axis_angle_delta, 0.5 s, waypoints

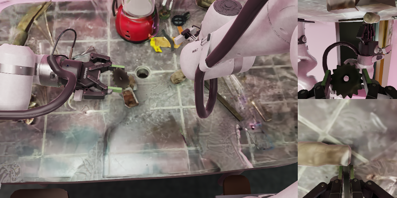R 464 -226 14, 0 0 -100, 62 -78 0, 15. L 393 35 139, -12 -99 -9, 99 -12 0, 65. Camera -7 -4 854, 42 -5 -90, -4 -100 4

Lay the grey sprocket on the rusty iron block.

right position: -1.2 2.8 6.3; rotation: 0.68 0.22 -0.70 7.8; gripper: 8.4
left position: 0.1 -0.1 -0.1; rotation: -0.45 -0.62 0.65 0.2; gripper: 2.5
